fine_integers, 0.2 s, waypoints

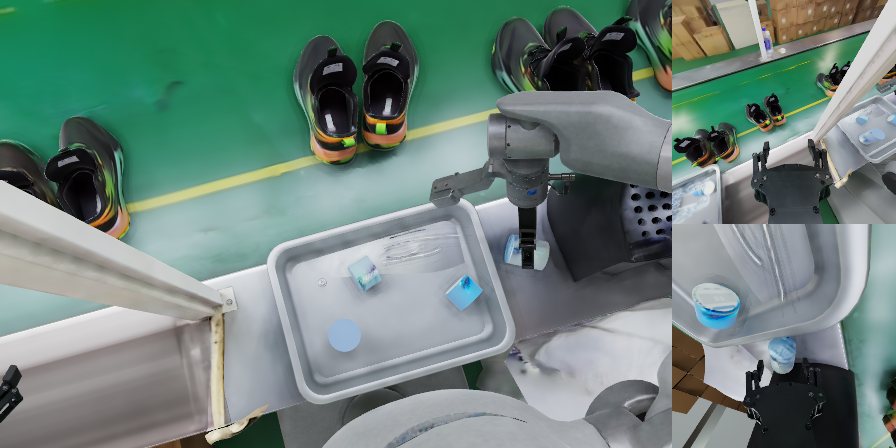R 251 -300 52, -44 -17 -88, 82 -47 -32, 70. L 262 422 340, 76 -30 -58, -38 -92 -3, 70. Camera 180 50 942, 21 -6 -98, -29 -96 0
25071,-29981,5202,-25094,-15647,7318,7031,26202,42221,34044,26072,-5335,13527,7040

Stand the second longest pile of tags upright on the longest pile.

24852,-29800,4793,-25059,-15611,7319,7040,26202,42221,34044,26072,-5335,13527,7040
